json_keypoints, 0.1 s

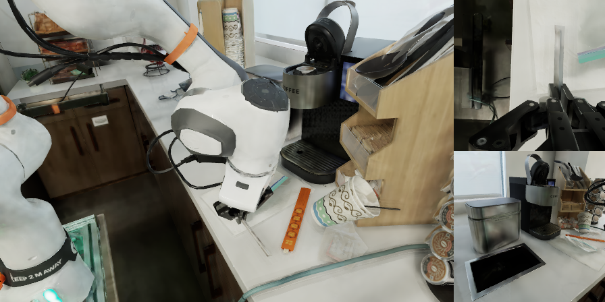R 404 -106 48, 0 34 -94, 100 0 0, 9. Camera 204 -545 500, 34 80 -50, 90 -43 -9
{"arm": {"points": [404.8, -146.0, 161.2, 390.1, -105.7, 48.3, 418.8, -105.7, 48.1]}}

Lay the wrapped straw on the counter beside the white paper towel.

{"arm": {"points": [403.4, -144.3, 162.5, 389.1, -104.3, 49.4, 417.0, -104.4, 49.3]}}
